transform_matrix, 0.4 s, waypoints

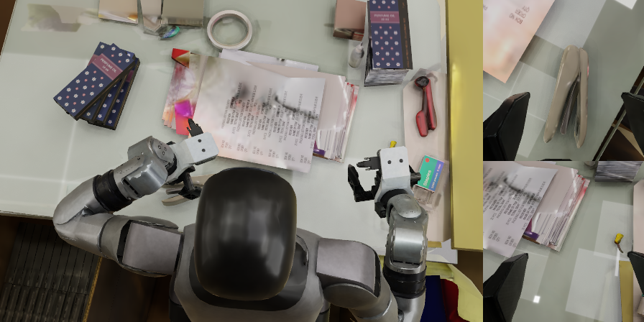R 231 -209 127, 75 22 -63, 26 -96 -2, 81. L 188 123 86, 13 -36 -93, -90 -44 4, 73. Camera -145 -7 1166, 32 4 -95, 11 -99 0
right matrix: 0.610 0.261 0.748 0.231 0.146 -0.965 0.218 -0.209 0.779 -0.024 -0.626 0.127; gripper: 0.081
left matrix: 0.423 -0.897 0.129 0.188 -0.825 -0.440 -0.356 0.123 0.375 0.044 -0.926 0.086; gripper: 0.073

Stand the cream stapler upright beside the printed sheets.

left matrix: 0.436 -0.895 0.093 0.185 -0.834 -0.441 -0.333 0.120 0.339 0.067 -0.938 0.067; gripper: 0.072
